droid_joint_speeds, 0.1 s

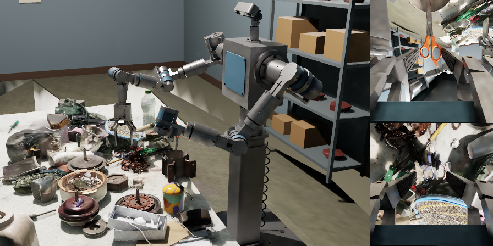R joints 161 -79 -120 -46 34 110 -54, 564 -294 72, 1 -1 -100, 92 -38 1, 69. L joints -123 -99 110 -75 -77 103 -103, 365 -18 223, -46 -82 -34, 86 -51 6, 54. Camera 941 1680 909, -32 -88 -34, -94 34 0

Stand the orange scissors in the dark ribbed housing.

[0.00, 0.00, 0.00, 0.00, 0.00, 0.00, 0.00, 0.26, 0.06, 0.15, 0.16, 0.47, -0.06, -0.21, 0.56, 0.86]
